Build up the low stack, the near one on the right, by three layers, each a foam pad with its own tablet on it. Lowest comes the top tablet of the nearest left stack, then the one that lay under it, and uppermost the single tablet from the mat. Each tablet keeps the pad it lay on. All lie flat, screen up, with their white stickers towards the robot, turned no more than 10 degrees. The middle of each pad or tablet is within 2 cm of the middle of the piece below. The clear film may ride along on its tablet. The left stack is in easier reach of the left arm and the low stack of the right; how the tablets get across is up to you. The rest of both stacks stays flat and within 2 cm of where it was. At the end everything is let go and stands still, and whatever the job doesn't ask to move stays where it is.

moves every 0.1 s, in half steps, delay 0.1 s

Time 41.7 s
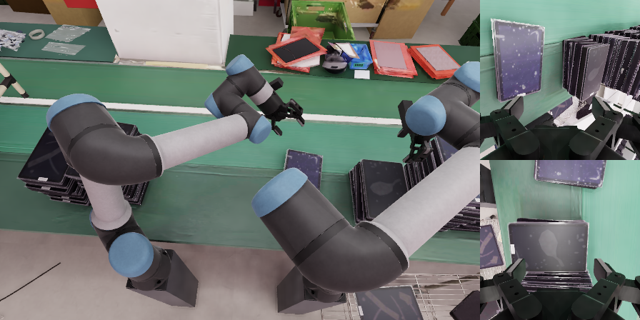C557 R629667373500600506511494599085 L546680402565572475572431490085

L268482487517482513500
L252494472517482515500
L299498474512486512500
L293506463513486514500
L306514457510486512500
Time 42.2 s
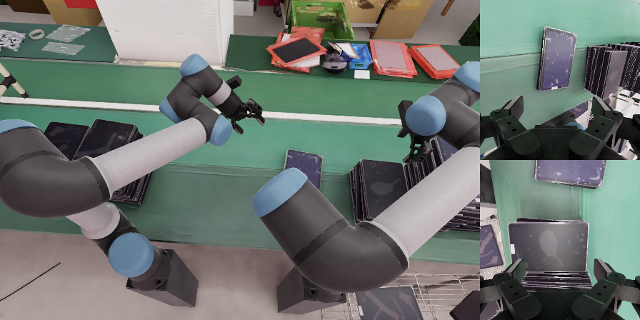C557 R629667373500600506511494599085 L509678400561578488578438491085

L323518453510486512500
L359516460508490511500
L403512470505492507500
L442508482505496503500
L468504489
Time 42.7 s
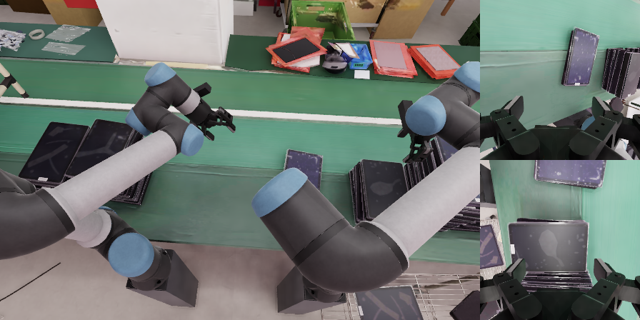C557 R629667373500600506511494599085 L488680395557582494582443493085

L483502495
L489500496
L493498497
L496498499
hold
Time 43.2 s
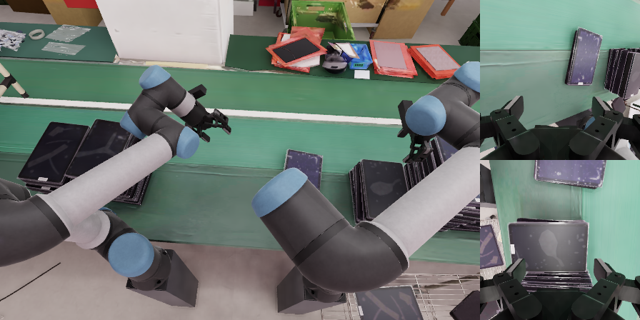C557 R629667373500600506511494599085 L486680394557582495582443493085

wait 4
L490502504500500502500
L457504511505498505500
L404506523512496512500
L343508529520496519500
L278512528525494528500
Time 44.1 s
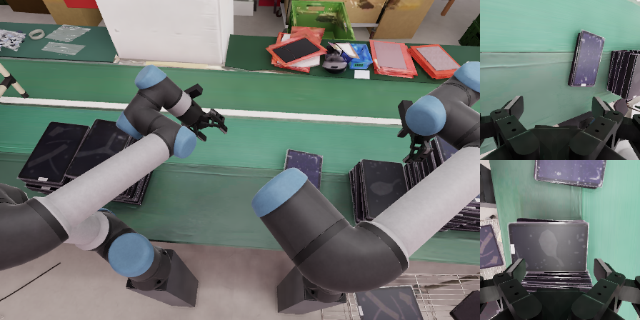C557 R629667373500600506511494599085 L479680396555583499583445492085

L222516514529496538500
L269514504522496531500
L240518478521498537500
L219518447517500542500
L274516448512500534500
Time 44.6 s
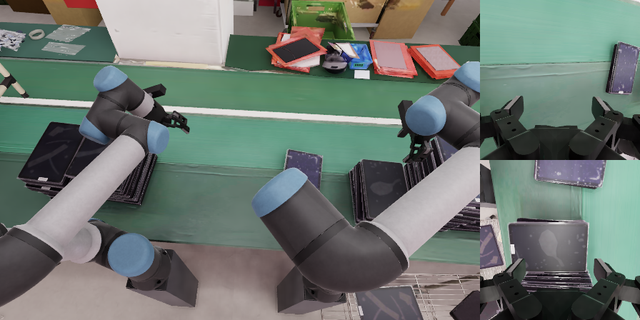C557 R629667373500600506511494599085 L446682398542590510591460488085

L248516416509502541500
L240518381504504544500
L293514396502504536500
L288516366497506539500
L298514342492506538500
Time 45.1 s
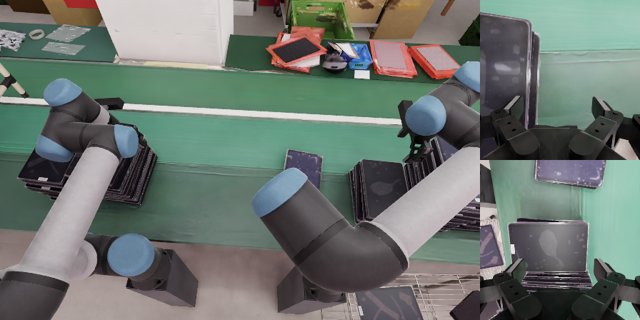C557 R629667373500600506511494599085 L405684384520597515597482485085

L344512371493506530500
L351512355489506528500
L371510354488506524500
L388510359486506523500
L414508381487506518500
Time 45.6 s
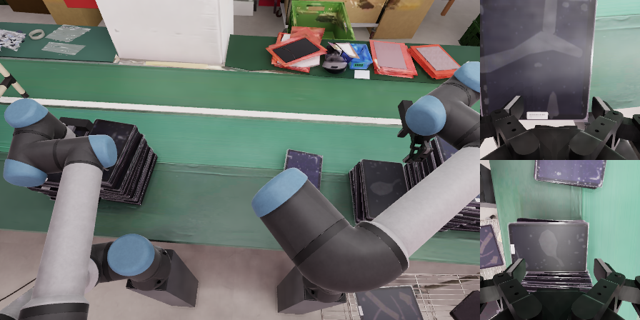C557 R629667373500600506511494599085 L382686363505599510598497482085

L445506416490504512500
L469504449493502507500
L485502472
L494502487
L497502492
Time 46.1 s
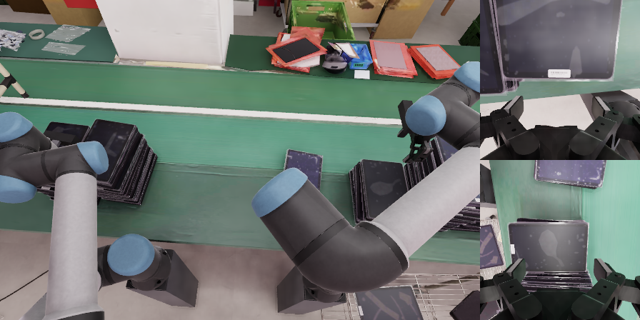C557 R629667373500600506511494599085 L375687354500600506598501481085

L499502496
hold
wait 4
L500512502
L500524500
L500534502
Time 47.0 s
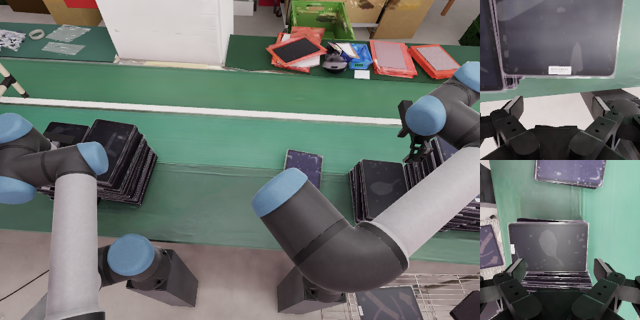C557 R629667373500600506511494599085 L375688353500600506598501481085

L500542502
L500544502
L501546504
L501544504
L501540506
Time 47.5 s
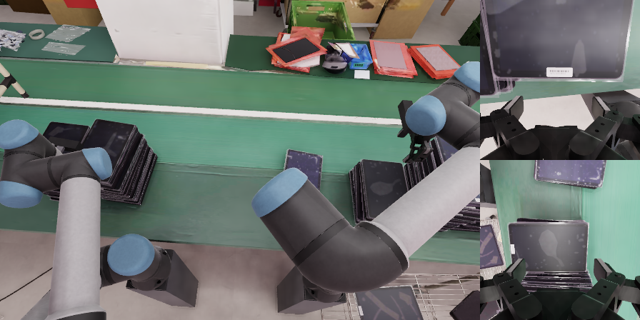C557 R629667373500600506511494599085 L375694353500600506598501481085

L502530510
L502518514
L503510518
L504504522
L504500524
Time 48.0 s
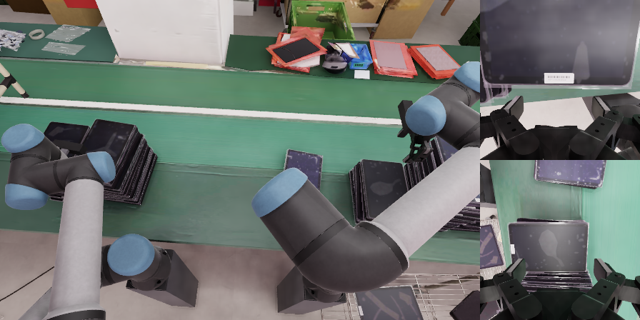C557 R629667373500600506511494599085 L375697354500600506598501481085

L504500526
L503496528
L503496528
L503494528
L503494530
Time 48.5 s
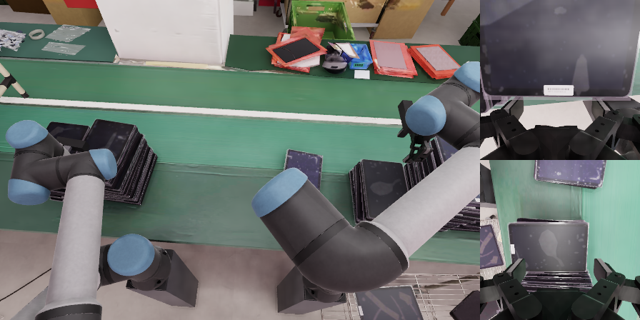C557 R629667373500600506511494599085 L376698357500600505598501481085

L505494530
L505494530
L505494530
L505494532
L505494532
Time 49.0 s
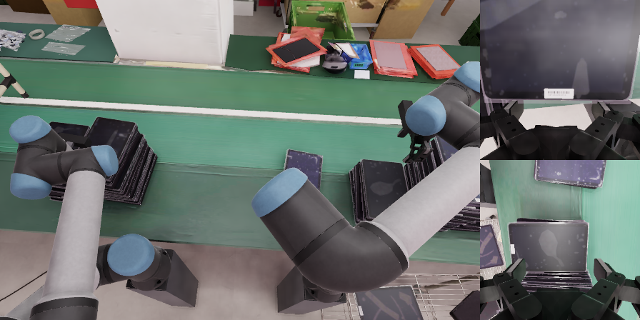C557 R629667373500600506511494599085 L376697361500600505598501481085

L505492532
L505492532
L505492532
L505494532
L505494532
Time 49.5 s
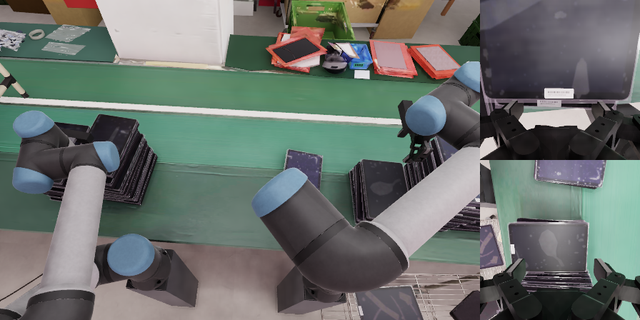C557 R629667373500600506511494599085 L377697364500600505598501481085

L500500500
L500500500500500500500
L499500496
hold
hold
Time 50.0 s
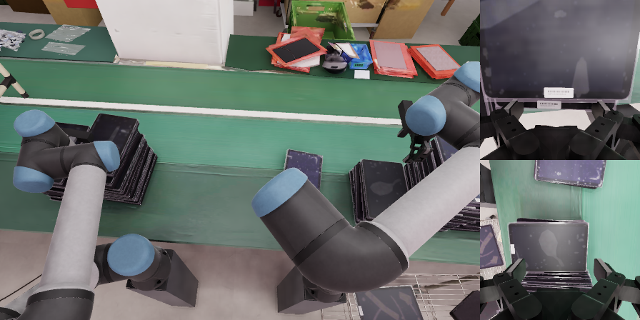C557 R629667373500600506511494599085 L377697364500600505598501481085

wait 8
L500498498
L497496494502500500500
L498496500
L499496508
L503498516
L504496522
L504496526
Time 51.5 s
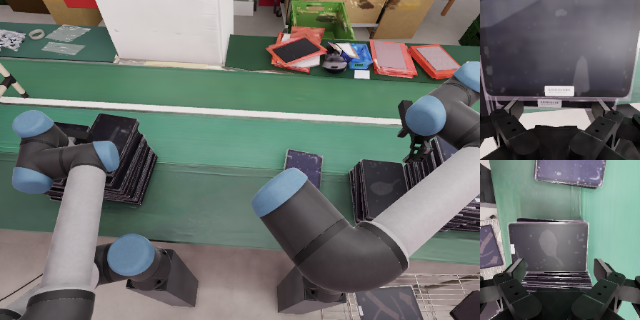C557 R629667373500600506511494599085 L377697365500600505598501481085

L504496526
L505496528
L505496530
L505494530
L505494532
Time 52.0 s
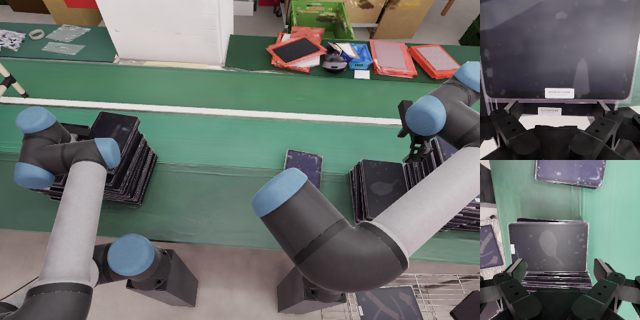C557 R629667373500600506511494599085 L377697368500600505598501481085

L505494532
L505494532
L505496532
L505496532
L505496532
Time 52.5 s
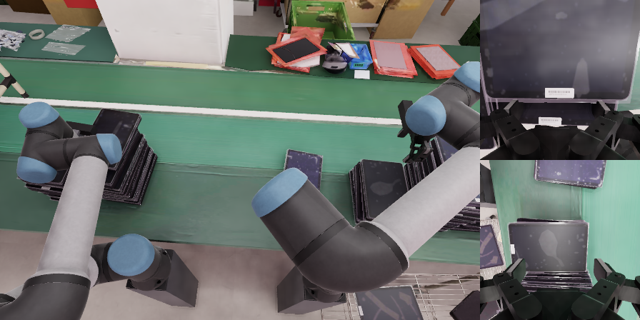C557 R629667373500600506511494599085 L378696371500600505598501481085

L507494531
L507494531
L507494531
L505494528
L504496526
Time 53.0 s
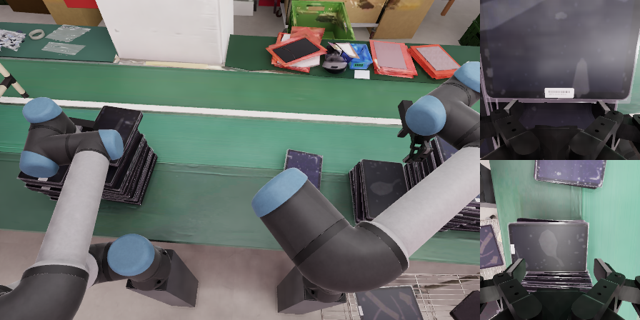C557 R629667373500600506511494599085 L379696375500600505598501481085

L502492514
L500490502
L500490498
L499478494
L499468494
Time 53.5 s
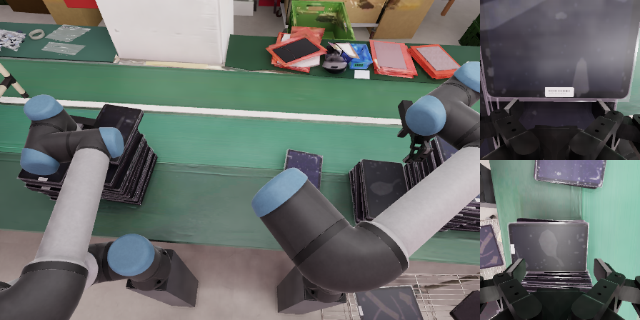C557 R629667373500600506511494599085 L379695376500600505598501481085

L499460494
L499454494
L499452492
L499452492
L499462494
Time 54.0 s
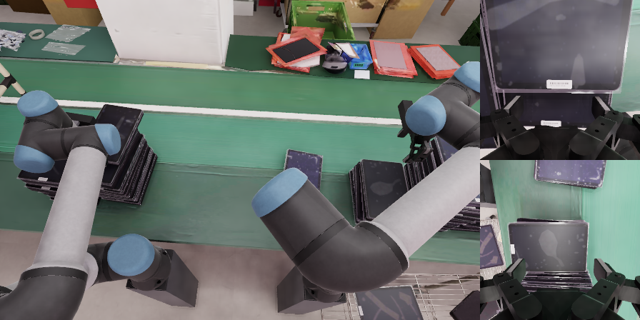C557 R629667373500600506511494599085 L379690374500600505598501481085

L499474496
L500484500
L500490500
L500492502
L500494502
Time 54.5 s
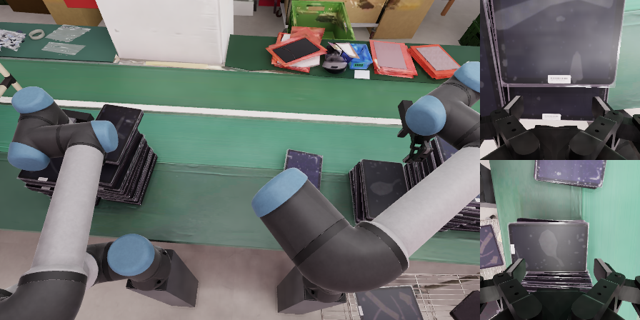C557 R629667373500600506511494599085 L379687374500600505598501481085

L500496502
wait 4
L500498502
L501492508495502495500
L503482518490506490500
L505472532482510481500
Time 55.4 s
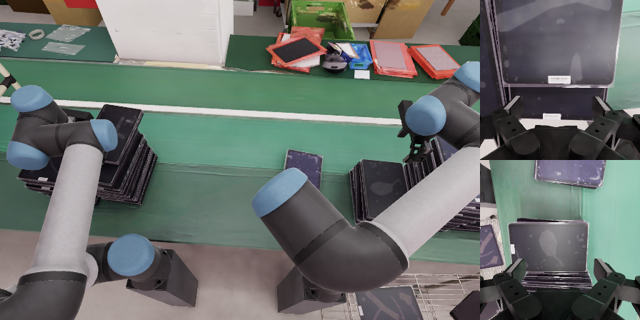C557 R629667373500600506511494599085 L379685375501600505598500481085

L506462548475514474500
L507454562470516465500
L505448578464518456500
L500446593462518448500
L493448609463518439500
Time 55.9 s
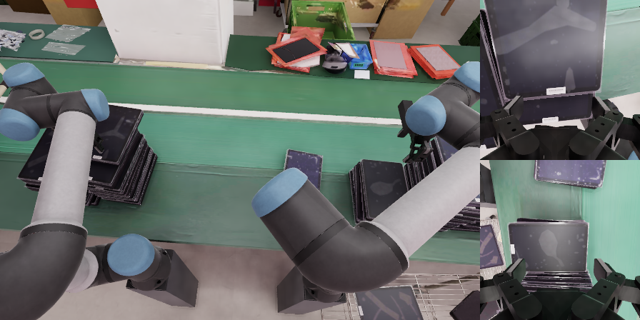C557 R629667373500600506511494599085 L380679383517598490595480474085

L483452623464516433500
L473458635467512427500
L462468645472506422500
L449482649476500419500
L439496651482494418500
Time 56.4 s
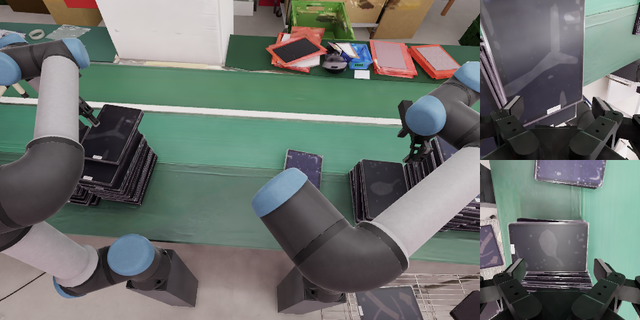C557 R629667373500600506511494599085 L377671403549582472579444474085

L428510648486488421500
L419524642491484424500
L415536630494480430500
L413544617497478436500
L416548602498476443500
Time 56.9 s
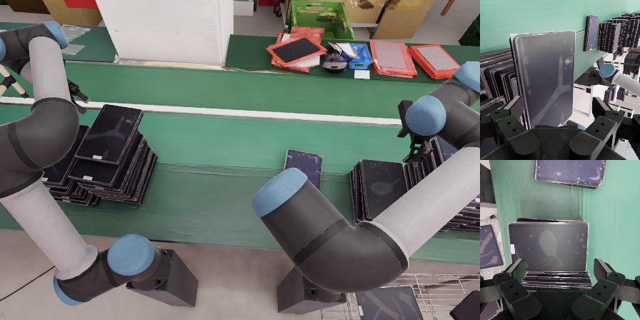C557 R629667373500600506511494599085 L367673424579555472552416483085

L425550584500478453500
L436546566500480464500
L451538547499484474500
L468528528499490484500
L480518516498494490500
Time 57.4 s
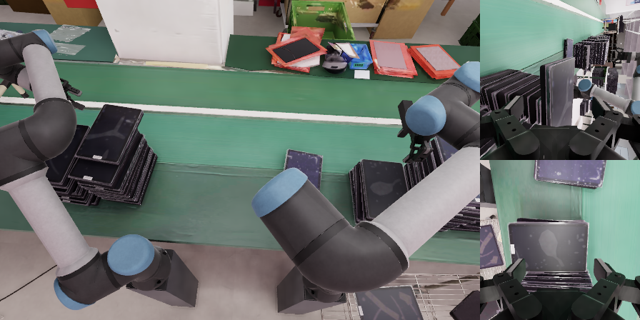C557 R629667373500600506511494599085 L357679435591537480535407487085

L489512508499496494500
L492508503
L496506501
L496506501
L498506500
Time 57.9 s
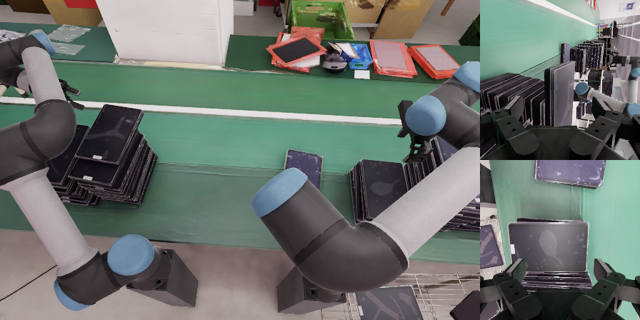C557 R629667373500600506511494599085 L356680436592535482533407488085

L498504500
hold
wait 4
L514506498499504494500
L549524491497508480500
L593542484493512461500
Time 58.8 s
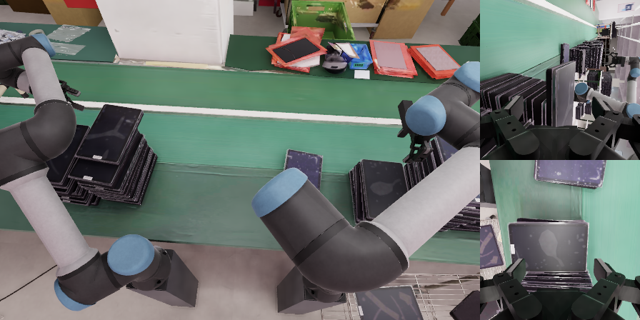C557 R629667373500600506511494599085 L356681436592534481532406488085

L628558478488512445500
L642562473487510439500
L626552476486506446500
L590538482489502461500
L557522488494500477500
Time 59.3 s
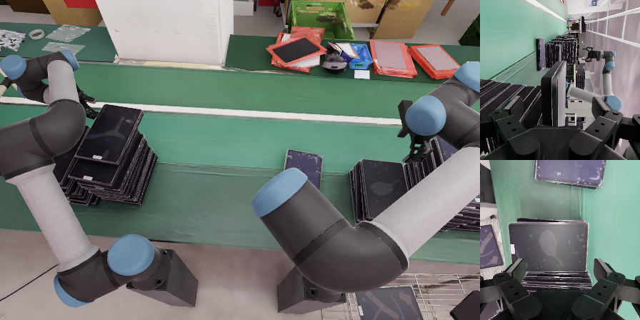C557 R629667373500600506511494599085 L374688432597507475505400492085

L532512495496500487500
L516508497499500494500
L510504498
L506504499
L504502499
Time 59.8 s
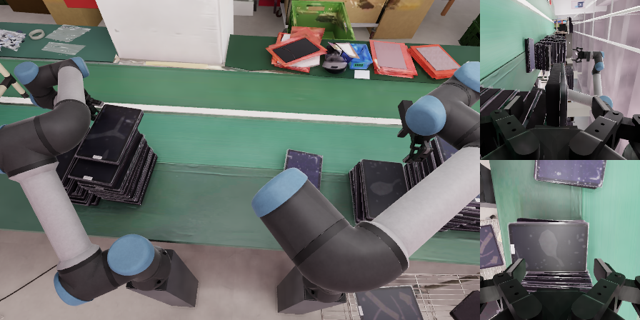C557 R629667373500600506511494599085 L378690432597502475500400493085

hold
hold
hold
L498498500500500500460
L498498500500500500460
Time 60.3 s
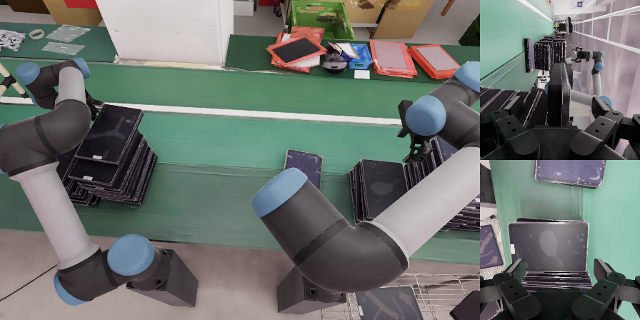C557 R629667373500600506511494599085 L378690432597501475500400494085

L498498500500500500460
hold
L498500500500500500460
L500500500500500500460
L500500500500500500460
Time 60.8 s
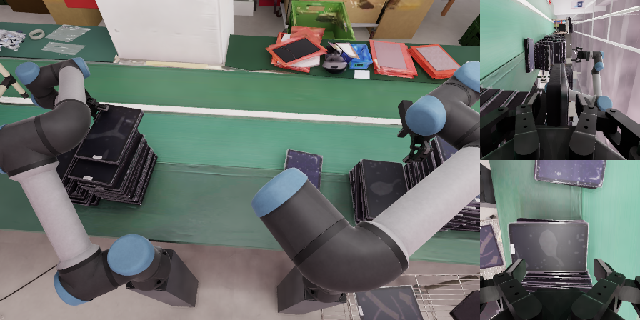C557 R629667373500600506511494599085 L378690432597501475500400493045

L500500500500500500460
L500500500500500500466
L500500500500500500479
L500500500500500500479
L500500500500500500479
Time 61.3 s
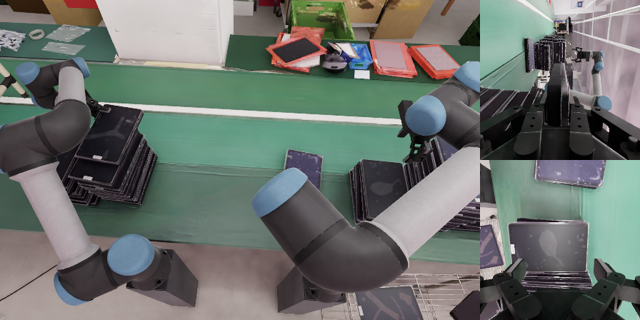C557 R629667373500600506511494599085 L378690432597501475500400494021

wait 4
L500492498
L500482498
L502474498501500504490
L502464498501500508490
L505456495502500514490
L507452495504498522490
L509450494504498526490
L513448494505498530490
